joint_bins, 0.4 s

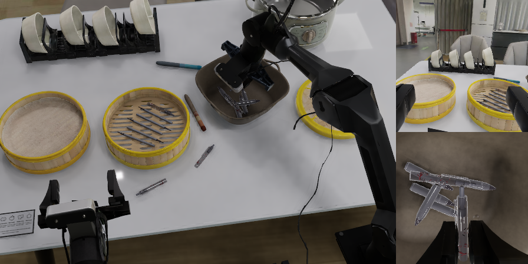R joints 19 134 -124 -3 66 -98, 496 -106 79, 21 6 -98, 80 56 21, 8. L joints -3 3 0 2 3 -6, 182 290 202, 100 0 2, 0 -100 1, 90. Camera -298 165 966, 59 -12 -80, -18 -98 1

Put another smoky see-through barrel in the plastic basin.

124 144 115 130 128 128 0 128 128 128 128 128 128 255
